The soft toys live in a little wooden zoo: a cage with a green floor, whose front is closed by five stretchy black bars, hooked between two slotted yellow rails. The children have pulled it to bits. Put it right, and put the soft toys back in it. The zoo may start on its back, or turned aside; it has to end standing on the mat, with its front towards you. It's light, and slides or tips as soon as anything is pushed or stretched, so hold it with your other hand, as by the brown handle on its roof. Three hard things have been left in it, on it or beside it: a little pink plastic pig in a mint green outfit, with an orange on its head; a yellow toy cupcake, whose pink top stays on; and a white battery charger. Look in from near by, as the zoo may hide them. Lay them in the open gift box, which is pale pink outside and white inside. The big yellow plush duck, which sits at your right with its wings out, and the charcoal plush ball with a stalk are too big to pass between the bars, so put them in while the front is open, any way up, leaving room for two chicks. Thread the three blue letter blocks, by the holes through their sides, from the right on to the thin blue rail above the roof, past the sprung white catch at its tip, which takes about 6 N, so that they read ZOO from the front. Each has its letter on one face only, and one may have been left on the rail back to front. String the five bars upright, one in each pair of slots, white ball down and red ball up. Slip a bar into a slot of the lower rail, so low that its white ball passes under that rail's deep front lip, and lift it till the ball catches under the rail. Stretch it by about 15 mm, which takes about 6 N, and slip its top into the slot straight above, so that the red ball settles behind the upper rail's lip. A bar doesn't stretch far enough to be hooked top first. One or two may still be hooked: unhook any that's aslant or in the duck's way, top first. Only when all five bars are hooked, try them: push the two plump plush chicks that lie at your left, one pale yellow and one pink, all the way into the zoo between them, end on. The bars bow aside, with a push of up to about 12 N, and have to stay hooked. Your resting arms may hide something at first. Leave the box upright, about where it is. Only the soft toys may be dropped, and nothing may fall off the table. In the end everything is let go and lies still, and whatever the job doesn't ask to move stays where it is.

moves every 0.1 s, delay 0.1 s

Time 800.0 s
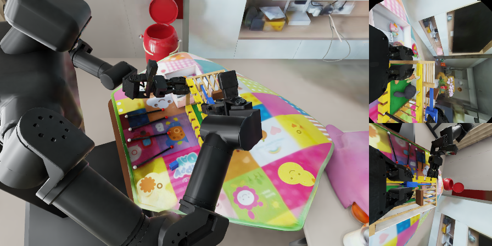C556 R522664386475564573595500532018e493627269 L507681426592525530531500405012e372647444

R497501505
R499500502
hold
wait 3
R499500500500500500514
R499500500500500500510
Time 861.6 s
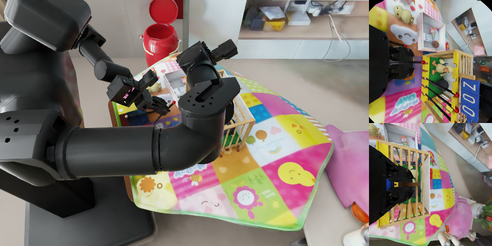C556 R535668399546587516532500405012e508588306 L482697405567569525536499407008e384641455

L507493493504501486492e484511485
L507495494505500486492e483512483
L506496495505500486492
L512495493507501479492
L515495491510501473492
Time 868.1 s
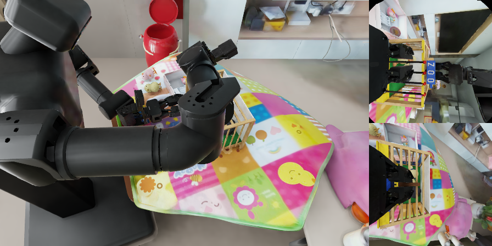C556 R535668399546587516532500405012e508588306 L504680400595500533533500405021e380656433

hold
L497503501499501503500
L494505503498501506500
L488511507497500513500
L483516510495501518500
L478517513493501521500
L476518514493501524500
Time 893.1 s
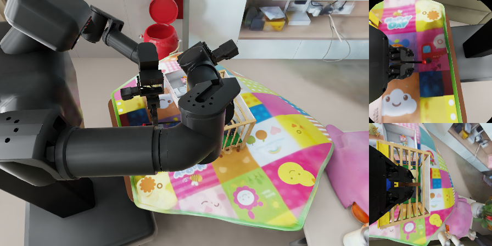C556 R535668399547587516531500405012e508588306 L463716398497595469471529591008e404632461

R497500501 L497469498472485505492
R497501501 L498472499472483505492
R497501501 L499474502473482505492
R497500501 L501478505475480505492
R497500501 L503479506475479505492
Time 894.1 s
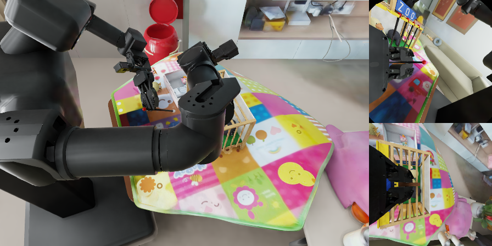C556 R535668399547587516531500405012e508588306 L466691401538530413428569492008e384625466

R497501501 L509488507477476503492e480513489
R497500501 L511489505477475501492
R497500501 L512490505478475500492
R497501501 L514492504478475498492
R497501501 L516493503478474498492
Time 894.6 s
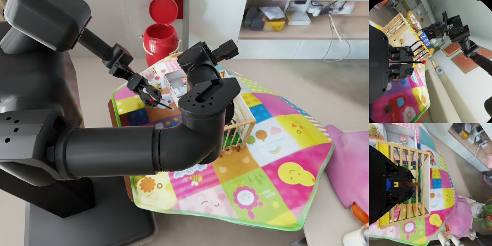C556 R535668399547587516531500405012e508588306 L473685405575497434445553436008e375633459

R497500501 L517494502479473497492
R497500501 L518493502480473496492
R497501501 L519494501480473496492
R497501501 L520494502480473496492
R497500501 L521499502481473498492e491531448
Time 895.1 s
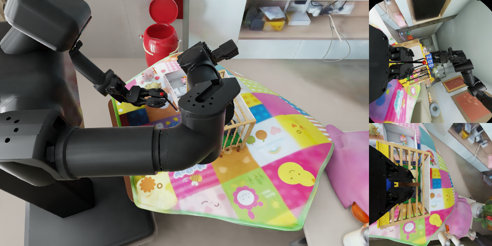C556 R535668399547587516531500405012e508588306 L482683407596476484490525404008e370646442

R497500501 L524504502482473500492e495529444
R497501501 L524509503485476502492
R497501501 L524511503487480504492
R497500501 L517507503491486503492
R497500501 L511502501495491501492
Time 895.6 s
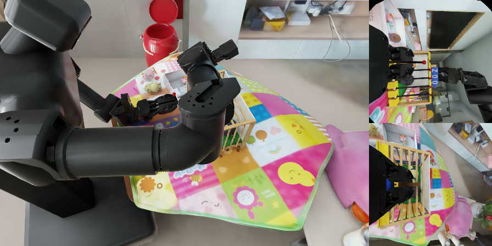C556 R535668399547587516531500405012e508588306 L492688408595482526527502404008e369657421

R497501501 L506500502498496500492
R497501501 L504499501
R497500501 L503498501
R497500501 L503497501
R497501501 L503497501
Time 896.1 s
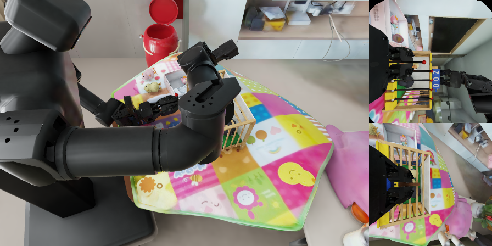C556 R535668399547587516531500405012e508588306 L493689409594483530530500405008e371659418

R497501501 L502497501
R497500501 L502497500
R497500501 L503497500
R497501501 L503497501
R497501501 L502497501
R497500501 L502497500
R497500501 L503497500
R497501501 L503497501
R497501501 L502497501
R497500501 L502497500
R497500501 L503497500
R497501501 L503497501
R497501501 L502497501
R497500501 L502497500
R497500501 L503497500
R497501501 L503497501
R497501501 L502497501
R497500501 L502497500
R497500501 L502497500
R497501501 L503497501
R497501501 L505499501
R497500501 L508501502
R497500501 L510502503499499499492
R497501501 L511503503
R497501501 L513501503
R497500501 L515500504
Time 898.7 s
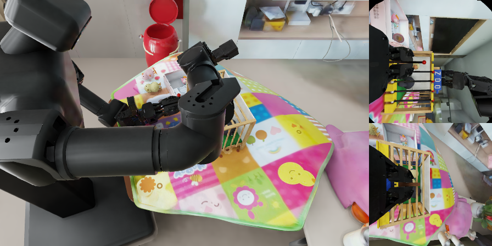C556 R535668399547587516531500405012e508588306 L497691410594483531531500405008e374660417

R497500501 L516498504
R497501501 L517497504
R497501501 L516497504
R497500501 L514497504
R497500501 L508497502
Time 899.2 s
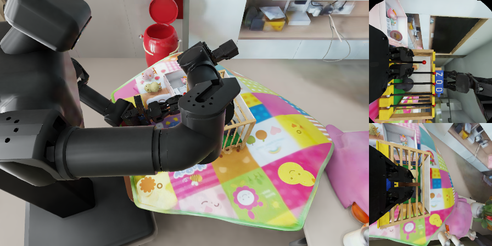C556 R535668399547587516531500405012e508588306 L503691412594483531531500405008e379661416

R497501501 L504497501
R497501501 L503498500
R497500501 L503498500
R497500501 L503497500
R497501501 L503497500
R497501501 L502497500
R497500501 L502497500
R497500501 L503497500
R497501501 L503497500
R497501501 L502497500
R497500501 L502497500
R497500501 L503497500
R497501501 L503497500
R497501501 L502497500
R497500501 L502497500
R497500501 L503497500
R497501501 L503497500
R497501501 L502497500
R497500501 L502497500
R497500501 L503497500
R497501501 L503497500
R497501501 L502497500
R497500501 L502497500
R497500501 L503497500
R497501501 L502491500
R497501501 L502484500
R497500501 L501478501
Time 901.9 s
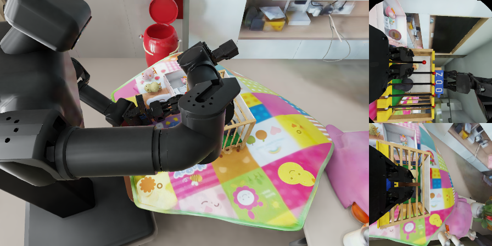C556 R535668399547587516531500405012e508588306 L504689412594483531531500405008e378661417

R497500501 L500476502
R497501501 L499476502
R497501501 L499477502
R497500501 L499480501
R497500501 L500478501
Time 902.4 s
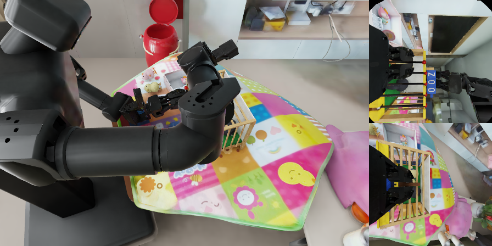C556 R535668399547587516531500405012e508588306 L503680412594484531531500405008e373659421

R497501501 L505485502499500501492
R497501501 L510489504498500504492
R497500501 L514489505497500506492
R497500501 L516489505496500507492e498499502
R497501501 L514491504497500505492e500500499
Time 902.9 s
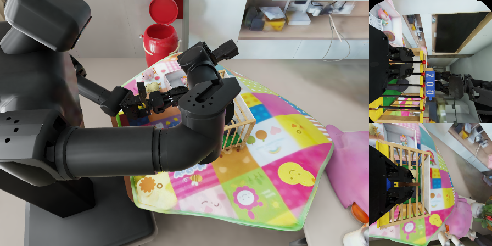C556 R535668399547587516531500405012e508588306 L507679413595497531531501405008e371657423

R497501501 L510493504498499503492
R497500501 L507497502
R497500501 L505497501
R497501501 L504496501499500498514
R497501501 L504495501500500498514
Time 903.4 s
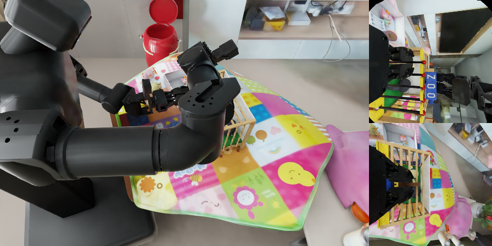C556 R535668399547587516531500405012e508588306 L509681414595501532532500405009e371658423

R497500501 L503495501500500498512
R497500501 L502497501500500499506
R497501501 L502497501
R497501501 L502497501
R497500501 L502498501
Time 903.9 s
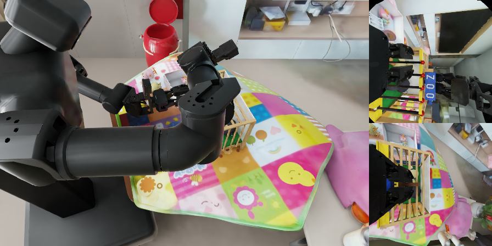C556 R535668399547587516531500405012e508588306 L509680414595500532532500405021e370657423

R497500501 L502498500
R497501501 L494497498
R497501501 L486497495
R497500501 L481499493
R497500501 L480499493
R497501501 L488499496
R497501501 L497499498
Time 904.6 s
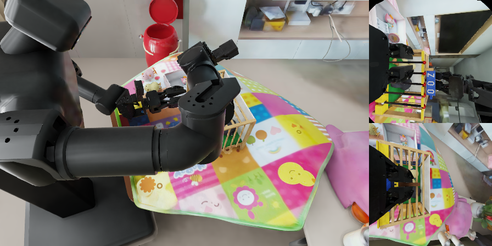C556 R535668399547587516531500405012e508588306 L501680411595500532532500405021e366656423

R497500501 L501497500
R497500501 L502497500
R497501501 L502497500
R497501501 L501498501
R497500501 L501498501
R497500501 L502498500
R497501501 L502498500
R497501501 L501498501
R497500501 L501498501
R497500501 L502498501
R497501501 L502498500
R497501501 L502498500
R497500501 L502498501
R497500501 L502498501
R497501501 L502498501
R497501501 L502498500
R497500501 L501498500
R497500501 L501498500
R497501501 L501498500
R497501501
R497500501
R497500501
R497501501
R497501501
R497500501
R497500501 L495502505499500501540
R497501501 L490504510499499501540
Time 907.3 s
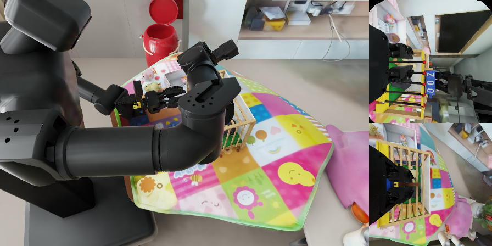C556 R535668399547587516531500405012e508588306 L501679412595500532532499405030e364654424

R497501501 L476509521499498503535
R497500501 L465513530499497505517
R497500501 L455516538498497506507
R497501501 L451517541498496506500
R497501501 L449519543498496506500e468469512
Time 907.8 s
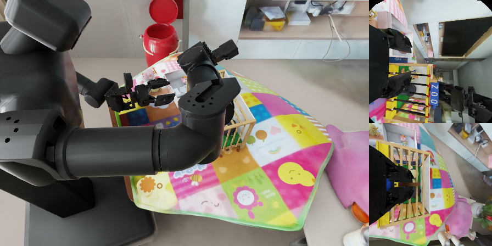C556 R535668399547587516531500405012e508588306 L483685428593507537537499407065e354644432

R497500501 L450519542498496506500e471469509
R497500501 L448520544498496507500
R497501501 L449519543498496507500
R497501501 L451521543498496507500
R497500501 L453524543498497506500e486478505
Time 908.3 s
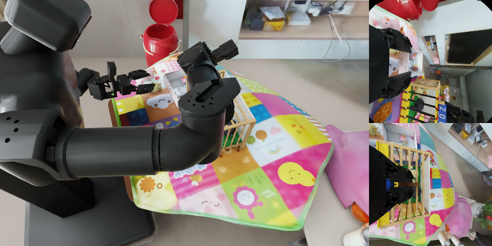C556 R535668399547587516531500405012e508588306 L459694449588519543544498410065e343630439

R497500501 L457527546498497506500e489485500
R497501501 L459530548498495507500
R497501501 L466529544499496506500
R497500501 L472527540499497505500
R497500501 L481519528499498503500
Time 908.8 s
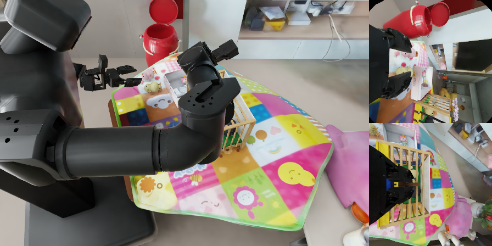C556 R535668399547587516531500405012e508588306 L440708472583529548550499413065e340625440

R497501501 L489510518500499502500
R497501501 L496504508
R497500501 L499501503e498501496
R497500501 Le498502495
R497501501
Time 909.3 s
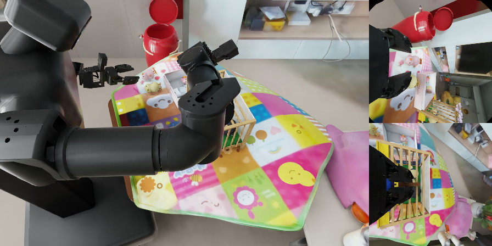C556 R535668399547587516531500405012e508588306 L437711476582531549551499414065e340626440

R497501501
R497500501
R497500501
R497501501
R497501501
R497500501
R497500501
R497501501
R497501501
R497500501
R497500501
R497501501
R497501501
R497500501
R497500501
R497501501
R497501501
R497500501
R497500501
R497501501
R497501501
R497500501 L502505502500500500495
R497500501 L505510504500500500495
R497501501 L510519510
R497501501 L515525514
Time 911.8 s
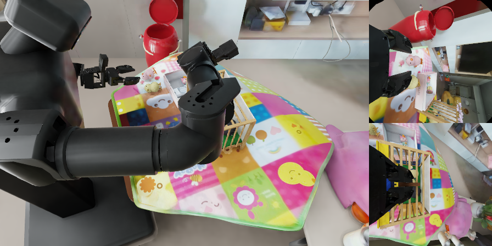C556 R535668399547587516531500405012e508588306 L439715477582531548550499414061e342629438

R497500501 L519522516
R497500501 L522515515
R497501501 L519509512
R497501501 L515507509
R497500501 L508504505500500500460
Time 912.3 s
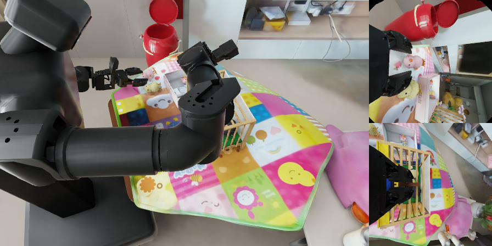C556 R535668399547587516531500405012e508588306 L447723484582531548551500414061e349638436

R497500501 L503501502500500500460
R497501501 L500501501500500501460
R497501501 L500501501501500501460
R497500501 L500500501501500500460e499502496
R497500501 L499500501500500500460
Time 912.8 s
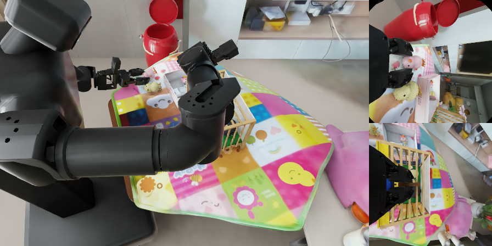C556 R535668399547587516531500405012e508588306 L449723484582531548550500414040e350639436

R497501501 L499501501
R497501501 L499501501
R497500501
R497500501
R497501501
R497501501
R497500501
R497500501
R497501501
R497501501
R497500501
R497500501
R497501501
R497501501
R497500501
R497500501
R497501501
R497501501
R497500501
R497500501
R497501501
R497501501
R497500501
R497500501
R497501501
R497501501 L499494500
R497500501 L499488499
R497500501 L497472498
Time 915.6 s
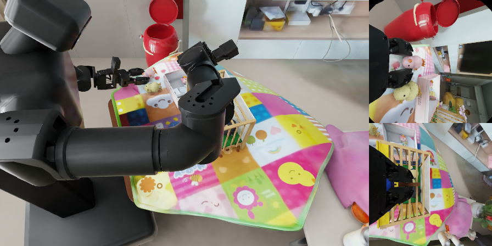C556 R535668399547587516531500405012e508588306 L448721484582531548551500414040e348636438

R497501501 L495460497
R497501501 L499458483495502498490
R497500501 L503462470490502496490e483466510
R497500501 L509471455484503494490e485477500
R497501501 L513478448480504493490
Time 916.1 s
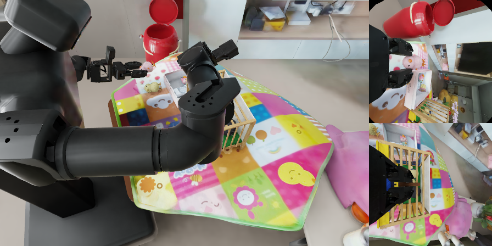C556 R535668399547587516531500405012e508588306 L449703473585533542548486414040e341622444

R497501501 L516481444479504492490
R497500501 L517481443479504492490
R497500501 L518481442479504492490
R497501501 L518481442479504492490e491505484
R497501501 L520483444478503492490e492512479
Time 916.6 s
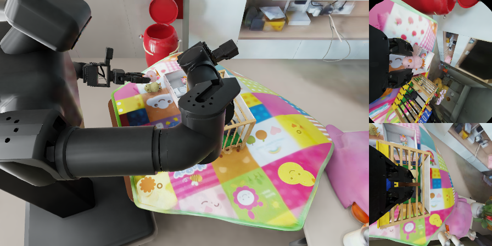C556 R535668399547587516531500405012e508588306 L459694444592533522537448423040e339621441

R497500501 L522484447478502492490
R497500501 L528487448479503491490
R497501501 L530490448479504491490
R497501501 L534494450479504491490
R497500501 L537496451479503491490e513538467
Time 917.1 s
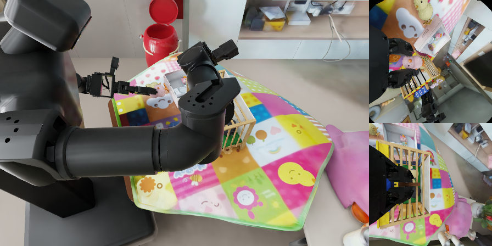C556 R535668399547587516531500405012e508588306 L472690417597524505523418448040e340632431

R497500501 L539499452479503491490e517539463
R497501501 L540499453479503491490
R497501501 L540500454479503492490
R497500501 L540500452479503492490
R497500501 L535499457482503492490
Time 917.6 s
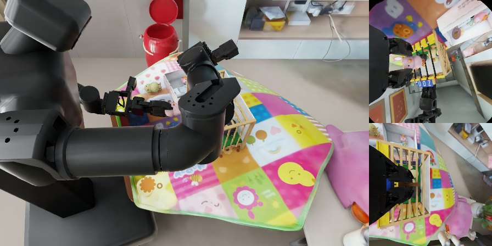C556 R535668399547587516531500405012e508588306 L491691392599509492508402482040e351649416

R497501501 L531499463484503493490e528522471
R497501501 L522500476489501496490e520514480
R497500501 L514499487493500497490
R497500501 L507498495497500498490
R497501501 L503499498
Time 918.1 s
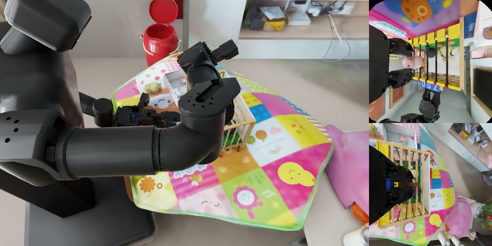C556 R535668399547587516531500405012e508588306 L501691380599500488500400500040e361657407

R497501501
R497500501
R497500501
R497501501
R497501501
R497500501
R497500501
R497501501
R497501501
R497500501
R497500501
R497501501
R497501501
R497500501
R497500501
R497501501
R497501501
R497500501
R497500501
R497501501
R497501501
R497500501
R497500501
R497501501 L503500501
R497501501 L507500502
R497500501 L510500503
R497500501 L511500504
